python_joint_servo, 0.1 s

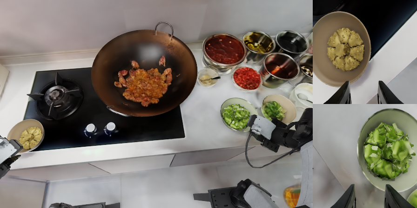R joints -41 65 51 -60 -29 -98, 220 -392 135, 50 22 -84, 79 -52 33, 31. L joints 57 83 62 -55 30 104, 230 506 126, 53 -11 -84, -68 -65 -34, 31. Camera 45 3 783, 45 -5 -89, -11 -99 0
right.servo_j([-0.718, 1.136, 0.881, -1.044, -0.512, -1.711])
right.gripper.move(0.031)
left.servo_j([0.988, 1.456, 1.079, -0.961, 0.521, 1.811])
left.gripper.move(0.031)

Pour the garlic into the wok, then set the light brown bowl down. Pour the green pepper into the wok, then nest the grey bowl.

right.servo_j([-0.695, 1.144, 0.854, -1.027, -0.537, -1.698])
right.gripper.move(0.030)
left.servo_j([0.971, 1.473, 1.062, -0.956, 0.554, 1.807])
left.gripper.move(0.030)
